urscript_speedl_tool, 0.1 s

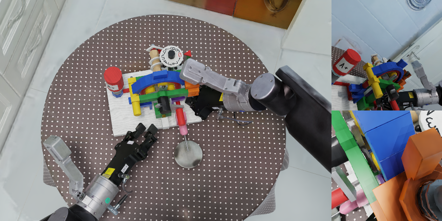R 60 1051 378, -62 75 23, 33 -1 94, 0. L -45 953 275, 54 13 83, 62 -74 -28, 36. Camera 1075, 0 95 32, 100 0 0

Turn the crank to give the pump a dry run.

speedl(in_tool([0.000, 0.000, 0.000, 0.00, 0.00, 0.00]), a=5) # right
rq_move(255) # right
speedl(in_tool([-0.049, 0.046, 0.067, 0.35, -0.13, -0.57]), a=5) # left
rq_move(123) # left
